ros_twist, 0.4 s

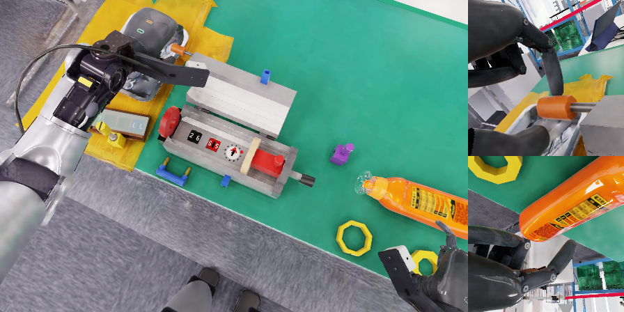R 378 -272 110, 55 28 -79, 82 -35 45, 98, tips 44 67 148, 60 164 151, 32 95 72, 10 104 72, -13 111 70. L 527 389 156, 33 2 -94, -94 -4 -33, 29, tips 40 -127 100, 44 -130 148, 18 -97 70, -3 -104 71, -18 -108 68. Camera 203 77 759, 25 12 -96, 45 -89 0

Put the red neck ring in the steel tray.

right_twist: {linear: {x: 0.000, y: 0.000, z: 0.000}, angular: {x: 0.00, y: 0.00, z: 0.00}}
right_gripper: {position: 0.098}
right_thumb: {thumb_x: 0.000, thumb_y: 0.000, thumb_z: 0.000}
right_index: {index_x: 0.000, index_y: 0.000, index_z: 0.000}
right_middle: {middle_x: 0.000, middle_y: 0.000, middle_z: 0.000}
right_ring: {ring_x: 0.000, ring_y: 0.000, ring_z: 0.000}
right_little: {little_x: 0.000, little_y: 0.000, little_z: 0.000}
left_twist: {linear: {x: -0.015, y: -0.004, z: 0.030}, angular: {x: 0.00, y: 0.01, z: 0.00}}
left_gripper: {position: 0.050}
left_thumb: {thumb_x: 0.007, thumb_y: 0.014, thumb_z: 0.042}
left_index: {index_x: 0.002, index_y: -0.017, index_z: 0.006}
left_middle: {middle_x: 0.000, middle_y: 0.000, middle_z: 0.000}
left_ring: {ring_x: 0.000, ring_y: 0.000, ring_z: 0.000}
left_little: {little_x: 0.000, little_y: 0.000, little_z: 0.000}
